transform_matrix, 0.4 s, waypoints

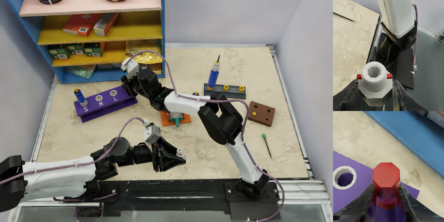R 429 195 122, 62 73 -28, 76 -64 1, 19. L 75 -27 218, 14 -99 4, -90 -11 43, 28. Camera -165 22 949, 49 0 -87, -1 -100 0
right matrix: 0.172 0.765 0.621 0.429 0.217 -0.644 0.734 0.195 0.961 0.009 -0.277 0.122; gripper: 0.019
left matrix: 0.422 -0.895 0.143 0.075 0.095 -0.113 -0.989 -0.027 0.902 0.431 0.037 0.218; gripper: 0.028

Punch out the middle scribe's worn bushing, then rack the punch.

right matrix: 0.173 0.766 0.620 0.432 0.218 -0.643 0.734 0.195 0.960 0.008 -0.278 0.108; gripper: 0.000
left matrix: 0.423 -0.895 0.143 0.075 0.093 -0.114 -0.989 -0.027 0.901 0.431 0.035 0.218; gripper: 0.000
